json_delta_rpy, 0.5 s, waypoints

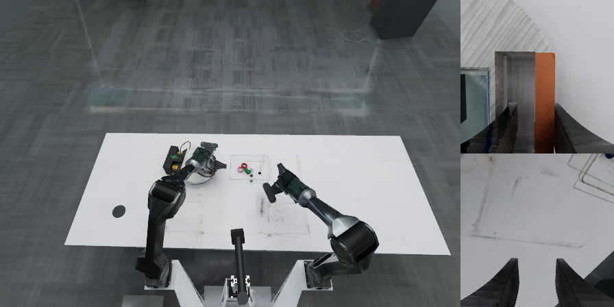R 316 -210 148, 40 -23 -89, 87 39 29, 30. L 450 126 45, 29 -5 -96, -15 -99 1, 27. Camera -110 8 1059, 53 2 -85, 1 -100 -2

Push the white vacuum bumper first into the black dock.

{"right": {"position": {"x": 0.1, "y": 0.0, "z": 0.2}}, "left": {"position": {"x": -14.0, "y": -4.1, "z": 66.1}, "rotation": {"roll": 0.1, "pitch": -0.4, "yaw": -1.1}}}
